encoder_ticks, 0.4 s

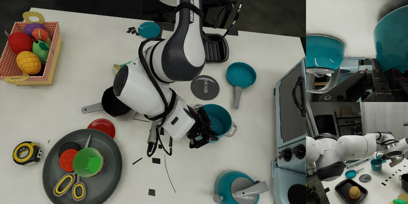R joints -29 89 49 -26 1 105 -101, 805 -51 87, 18 75 -63, -97 23 -1, 8. Camera 969 -234 676, -43 0 -90, -1 100 0
1719,3060,2603,1751,2064,3244,901,8

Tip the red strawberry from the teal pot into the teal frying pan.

1625,2908,2588,1496,2090,3321,922,0
